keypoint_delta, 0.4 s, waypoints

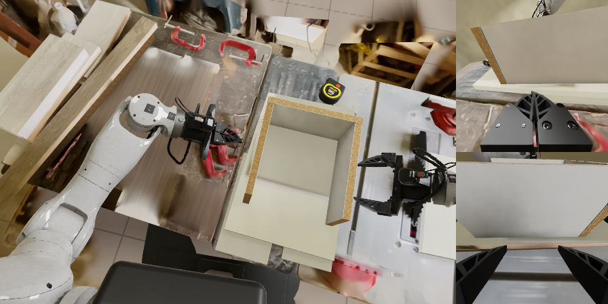R 345 750 183, -80 55 23, 28 0 96, 89. L 27 752 302, 90 43 -8, -15 11 -98, 0. Camera 801, 0 94 34, 100 0 0

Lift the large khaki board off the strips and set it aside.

R500503501501500498500500499 L506502503499502497499502497
